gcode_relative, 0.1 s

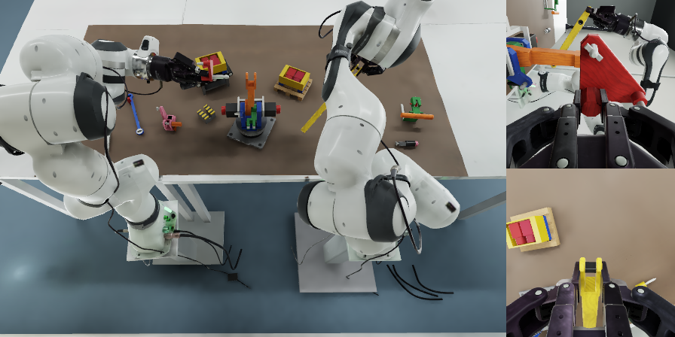R 396 -311 260, 27 7 -96, -61 -76 -23, 21. L 347 176 286, -22 -98 -2, 7 -3 100, 23. Camera -294 6 982, 42 2 -91, 1 -100 -2

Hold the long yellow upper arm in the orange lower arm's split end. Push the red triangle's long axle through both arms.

T1 G91 G1 X2.2 Y5.6 Z6.0 A-0.9 B-0.6 C4.1 S0.0
T2 G91 G1 X-0.2 Y-8.7 Z0.6 A0.0 B0.2 C0.1 S0.4
